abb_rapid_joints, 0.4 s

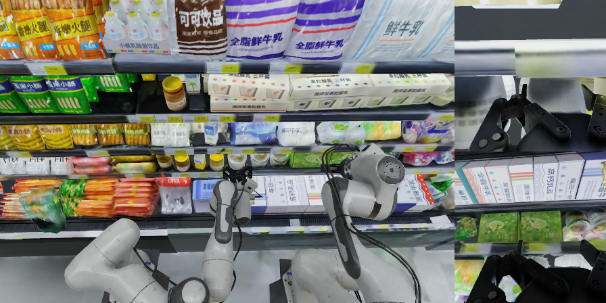R joints -4 -63 -6 -161 -4 127 -9, 350 -425 605, 48 -1 -88, -3 100 -2, 87. L joints 53 -89 -108 -128 1 177 -103, 503 -51 332, 96 10 -26, -10 99 1, 79. Camera -134 -28 1462, 52 2 -85, 7 -100 2
T_ROB_R: MoveAbsJ [-3.9,-62.7,-6.1,-161.3,-3.8,127.5,-9.3], vmax, fine, tool0;
T_ROB_R: g_MoveTo 87.0;
T_ROB_L: MoveAbsJ [53.0,-88.7,-108.4,-127.9,0.6,177.4,-102.8], vmax, fine, tool0;
T_ROB_L: g_MoveTo 78.9;

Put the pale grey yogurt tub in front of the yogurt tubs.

T_ROB_L: MoveAbsJ [54.7,-90.5,-108.9,-125.9,0.3,177.7,-104.0], vmax, fine, tool0;
T_ROB_L: g_MoveTo 39.5;
